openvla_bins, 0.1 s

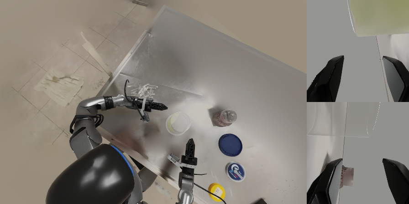R 163 172 620, 17 -94 28, -10 -30 -95, 49. L 55 27 660, 98 16 -9, 7 11 99, 49. Camera 746, 0 -26 -96

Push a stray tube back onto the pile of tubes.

128 128 128 128 128 128 156 127 127 130 127 118 127 57
